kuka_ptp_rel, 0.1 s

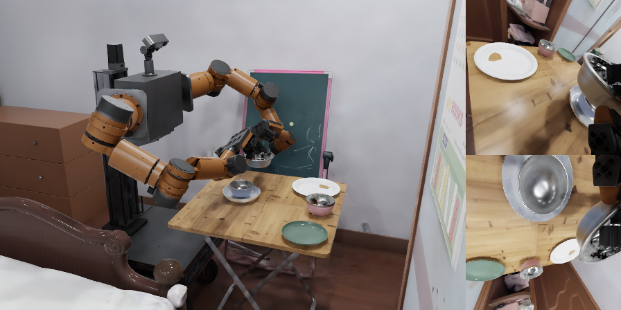R joints 154 -80 9 57 -140 -36 -8, 384 76 173, 40 34 -85, -52 -68 -52, 3, tips -100 -84 138, -82 -92 134, -52 -97 124, -37 -91 43, -19 -109 35. L joints -146 -65 13 37 148 -100 -4, 408 160 177, 22 -60 -77, 16 -76 63, 23, tips -95 80 143, -86 102 144, -61 116 140, -37 90 43, -18 109 35. Camera 938 -1678 862, -32 88 -34, 94 34 0

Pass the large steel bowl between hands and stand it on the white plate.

R: PTP_REL {A1 -0.06, A2 -0.02, A3 0.07, A4 -0.03, A5 0.05, A6 0.06, A7 -0.09}
R: GRIP(2.1)
R: SET_thumb({thumb_x 1.0, thumb_y -0.6, thumb_z -0.8})
L: PTP_REL {A1 -0.19, A2 -0.65, A3 0.85, A4 -0.47, A5 -0.67, A6 -0.13, A7 0.09}
L: GRIP(1.5)
L: SET_thumb({thumb_x -0.3, thumb_y 4.5, thumb_z -5.4})
L: SET_index({index_x 5.0, index_y -8.3, index_z -6.2})
L: SET_middle({middle_x 9.3, middle_y -16.8, middle_z -11.8})
